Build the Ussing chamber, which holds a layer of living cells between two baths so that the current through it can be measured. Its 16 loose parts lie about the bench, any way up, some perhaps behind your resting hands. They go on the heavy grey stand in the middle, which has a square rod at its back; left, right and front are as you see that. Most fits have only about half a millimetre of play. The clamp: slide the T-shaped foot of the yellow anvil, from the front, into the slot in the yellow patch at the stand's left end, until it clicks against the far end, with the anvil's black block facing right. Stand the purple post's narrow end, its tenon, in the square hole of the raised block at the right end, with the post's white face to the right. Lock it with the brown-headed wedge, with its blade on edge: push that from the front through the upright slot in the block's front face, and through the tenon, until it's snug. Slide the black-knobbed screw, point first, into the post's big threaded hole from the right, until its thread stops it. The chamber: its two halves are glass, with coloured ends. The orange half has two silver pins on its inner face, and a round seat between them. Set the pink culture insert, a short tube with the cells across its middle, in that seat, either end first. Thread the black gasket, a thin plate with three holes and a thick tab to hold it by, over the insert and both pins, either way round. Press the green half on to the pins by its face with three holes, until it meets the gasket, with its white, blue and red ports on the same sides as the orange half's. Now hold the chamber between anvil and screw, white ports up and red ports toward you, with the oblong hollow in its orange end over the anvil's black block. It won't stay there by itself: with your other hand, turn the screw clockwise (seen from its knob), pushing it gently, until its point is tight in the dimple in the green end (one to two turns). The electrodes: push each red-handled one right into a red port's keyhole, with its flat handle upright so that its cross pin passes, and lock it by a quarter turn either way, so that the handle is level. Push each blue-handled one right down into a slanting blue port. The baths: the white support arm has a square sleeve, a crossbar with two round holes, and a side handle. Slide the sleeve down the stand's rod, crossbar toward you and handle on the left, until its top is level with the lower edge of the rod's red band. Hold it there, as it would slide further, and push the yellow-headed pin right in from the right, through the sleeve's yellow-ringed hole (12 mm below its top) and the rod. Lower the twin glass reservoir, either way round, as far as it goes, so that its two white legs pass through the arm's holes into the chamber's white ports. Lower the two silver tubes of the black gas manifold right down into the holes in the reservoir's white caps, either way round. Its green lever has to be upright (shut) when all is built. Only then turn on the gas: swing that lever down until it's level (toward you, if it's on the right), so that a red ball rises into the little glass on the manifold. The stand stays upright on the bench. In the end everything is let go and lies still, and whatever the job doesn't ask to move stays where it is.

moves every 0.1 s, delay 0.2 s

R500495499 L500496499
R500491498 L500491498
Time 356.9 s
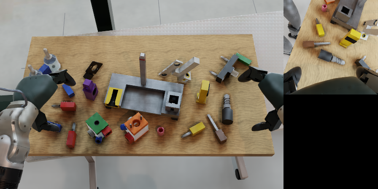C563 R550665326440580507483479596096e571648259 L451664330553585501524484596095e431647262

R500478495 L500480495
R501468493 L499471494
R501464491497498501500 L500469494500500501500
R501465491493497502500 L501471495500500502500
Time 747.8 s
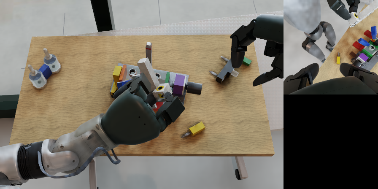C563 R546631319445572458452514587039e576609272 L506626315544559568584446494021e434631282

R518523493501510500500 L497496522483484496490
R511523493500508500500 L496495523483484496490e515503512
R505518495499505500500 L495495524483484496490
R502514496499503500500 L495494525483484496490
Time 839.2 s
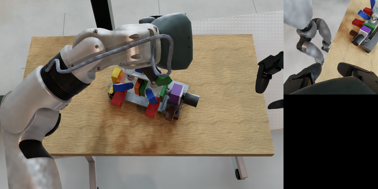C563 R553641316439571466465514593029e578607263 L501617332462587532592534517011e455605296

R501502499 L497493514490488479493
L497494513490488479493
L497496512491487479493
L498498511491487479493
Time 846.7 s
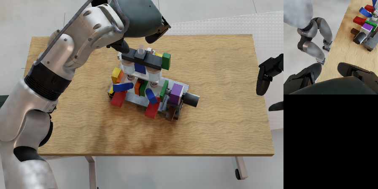C563 R553642316439571465465515593029e579607263 L495621340501599513592494540038e446616293

L488512478537515496506
L489516477538516497505
L487527476537515500505
L487531477537516499505
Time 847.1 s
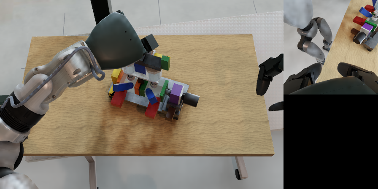C563 R553642316439571465465515593029e579607263 L488630332511585551596477518041e433625281

L488524482540516496505
L488528484541516497500
L488530487540515498500
L487535490539514499500
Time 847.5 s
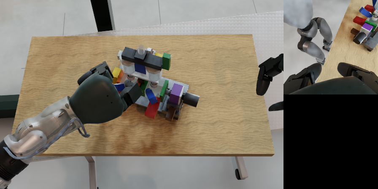C563 R553642316439571465465515593029e579607263 L483643325524562575596471494041e427635269

L490535494533512500500
L492535498529510500500
L496527503521508501500
L498523507515505502500
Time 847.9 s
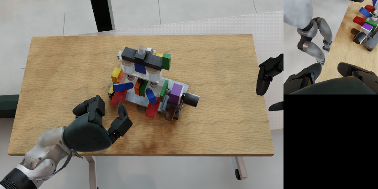C563 R553642316439571465465515593029e579607263 L480656321538528588592475469041e430645262

L501512509508503502500
L502505509504502501500e505497516
L501500505e499493512
hold
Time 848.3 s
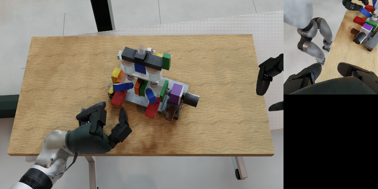C563 R553642316439571465465515593029e579607263 L481662324541517589590481462041e435651265

hold
L500498501
L500497501
L500497501
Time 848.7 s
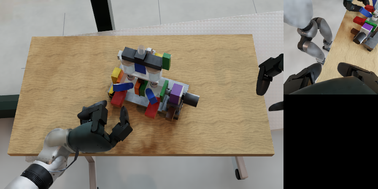C563 R553642316439571465465515593029e579607263 L481663324542517589590481461041e435650267

hold
hold
hold
hold
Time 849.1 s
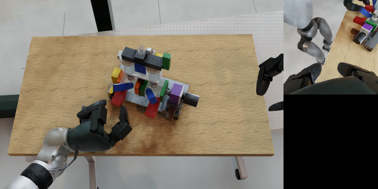C563 R553642316439571465465515593029e579607263 L481662324542517589590481461041e435649268

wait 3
L501501504
L503502508
L502503508
L501505506
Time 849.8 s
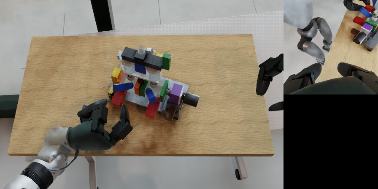C563 R553642316439571465465515593029e579607263 L481662325543515589590481460041e436649268

L501504506e502495510
L502504508e503494512
L502505507
L501506504
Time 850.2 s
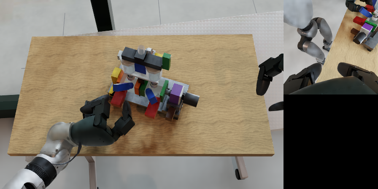C563 R553642316439571465465515593029e579607263 L482662328543515589590481460041e437649271

L500504503
L500502503499499500488
L500502502499499500488
L500502501499499500492
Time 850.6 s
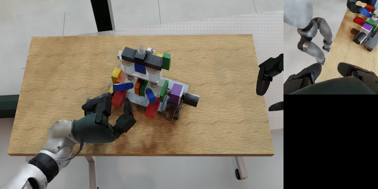C563 R553642316439571465465515593029e579607263 L483663329542516589590481461041e438648273

L500502501499499500495
hold
hold
hold
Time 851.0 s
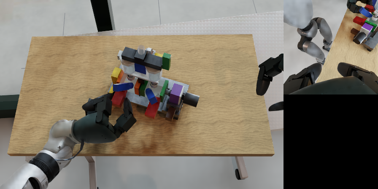C563 R553642316439571465465515593029e579607263 L483663329542516589590480461034e438649273

hold
L500500500500500500468
L500500500500500500468
L500500500500500500481
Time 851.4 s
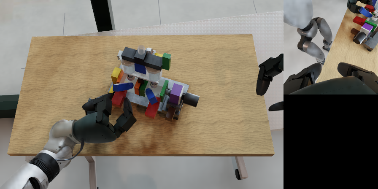C563 R553642316439571465465515593029e579607263 L483663329542517589590480461022e438649273

L500500500500500500483
L500500500500500500483
L500500500500500500483
L499500500502500505490
L499500500504500511490
L500500500506500515490e491485507
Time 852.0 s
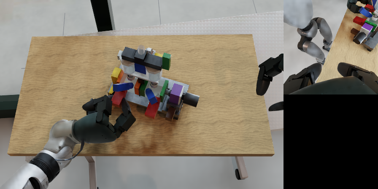C563 R553642316439571465465515593029e579607263 L483663329542517589591483461021e437647274

L500500500506499516490e491483508
L500501499504499510490
L501501499502499504490
hold
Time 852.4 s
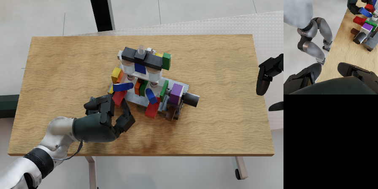C563 R553642316439571465465515593029e579607263 L483664329539518591592499461021e436644275

hold
hold
L500500499497501492490
L500500499494501485490
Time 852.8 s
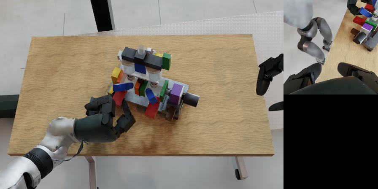C563 R553642316439571465465515593029e579607263 L483664329538517591592500461021e436644275

L499500500495501487490
L499500500497501493490
hold
hold
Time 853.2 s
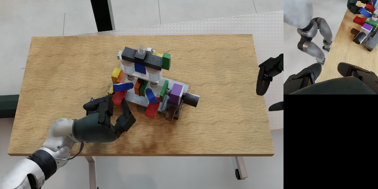C563 R553642316439571465465515593029e579607263 L483663329541517589591487461021e437646275

hold
hold
Re503514499
Re505528500
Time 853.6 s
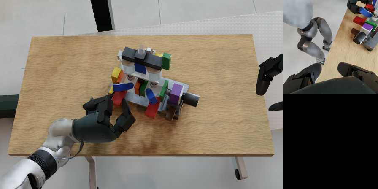C563 R553642316439571465465515593029e579609263 L483663329541517589591486461021e437646275

R500493504504500499500e504538502
R500481508509500499500e500538505
R503486505506502499500e497537506
R505496501501503499500
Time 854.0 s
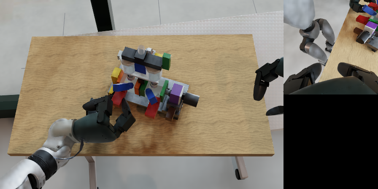C563 R552642316439571465463514592030e579618264 L483663329542517589591485461021e437646275

R506505497497504499500
R505508496496503500500
R502507496497502501500
R502503498
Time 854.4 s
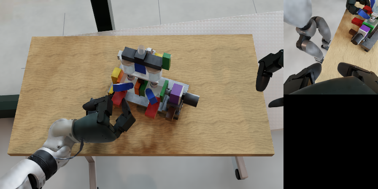C563 R553641316440572466465514592030e579623265 L483663329542517589591485461021e437646275

hold
hold
hold
R499496500500498500500 L500500500500499500526
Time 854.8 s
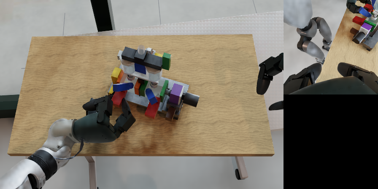C563 R554642316439572466466515593030e579624265 L483663329542517589591485461021e437646275

R497491499501496500500 L500500500500499500526
R490479502503491499500 L499495497501500500518
R483471505503487499500 L499488495501501500513
R468466511505482498500 L498481487498500499510
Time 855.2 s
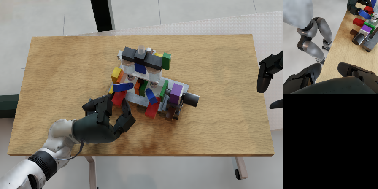C563 R552638316441573465462513592030e578623268 L482663329540518590591485462031e436645274

R458469513504478497500 L498478481494499498508
R447473517505475496500 L495475473485496494506
R444477519505475495500 L494474468478493491505
R442485520505475495500 L491474469472490487505
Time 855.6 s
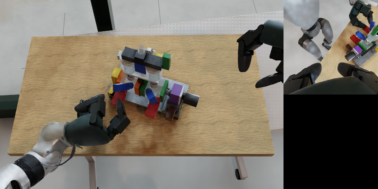C563 R538623321452577459439504579030e570619280 L478657324536524590593483467036e429639269

R443490521506475495500 L491474473470490486505
R450500520506476495500 L489478478469489486505
R457506518506478495500 L487481481468488486505
R469515514506483496500 L486484485468488486505
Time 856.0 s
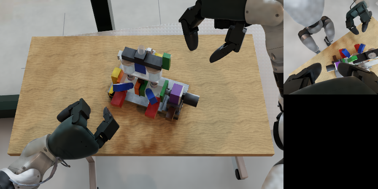C563 R517617328469582452417501555030e554613293 L472649316528551582593464491036e422625261

R479520510505486496500 L485485487468488486505
R490518506504490497500 L483488490468487486505
R494512502504493498500 L481488492468487486500
R498506500503496498500 L480489495468487486500
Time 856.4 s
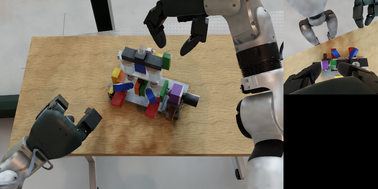C563 R509623332480585452408501539030e543611297 L464644312523575561586454524037e421609255

R497502499502497498500 L479490496468487486500
R497499499 L477491499467486486500
R496499499 L477490500468487486500
R496498499 L476489502469487487500
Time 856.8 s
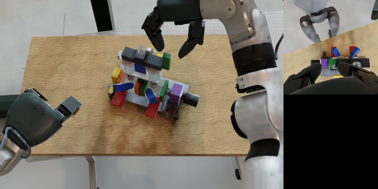C563 R509625333481586452407501538030e541611297 L455641311529592528570460559037e424599251

R496498499 L475489504469487488500
R497499499 L473489508470487488500
L472489511471487488500
L471489515472486489500
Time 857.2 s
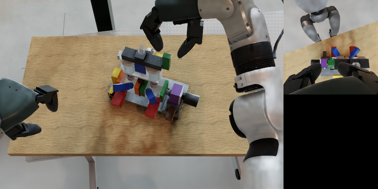C563 R508625333483587453407502537030e541610297 L447640313539592499556477579037e424600252

L470490517472485489500
L475493518476486491500
L479496518479488493500
L485498514486491497500
